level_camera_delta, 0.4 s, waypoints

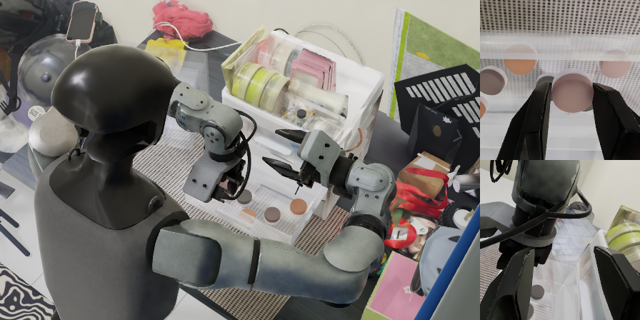R 57 816 635, -86 11 50, 45 -33 83, 43. L -28 952 650, -1 100 -1, -85 0 52, 28. Camera 1093, 0 80 60, 100 0 0

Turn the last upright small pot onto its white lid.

R500500500500500500501 L499546498500500500489
